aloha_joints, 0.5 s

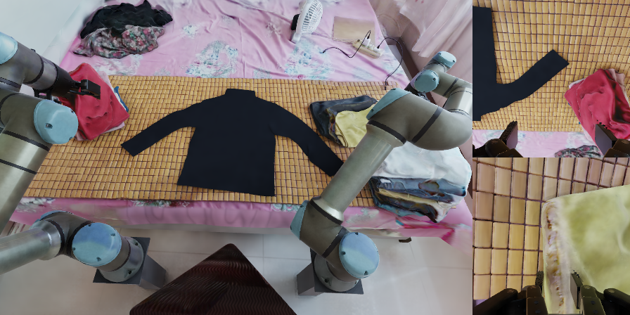R joints 50 -37 53 -99 -83 -45, 704 -757 54, -2 17 -98, -9 98 17, 33. L joints 73 -126 111 -105 -82 -16, 380 447 434, 50 2 -87, -4 100 0, 88. Camera -191 -38 992, 55 2 -84, 4 -100 0
[1.282, -2.199, 1.941, -1.826, -1.425, -0.274, 1.00, 0.870, -0.652, 0.919, -1.724, -1.456, -0.783, 0.38]

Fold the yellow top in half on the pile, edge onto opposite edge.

[1.282, -2.199, 1.941, -1.826, -1.425, -0.274, 1.00, 0.866, -0.649, 0.927, -1.736, -1.455, -0.778, 0.38]
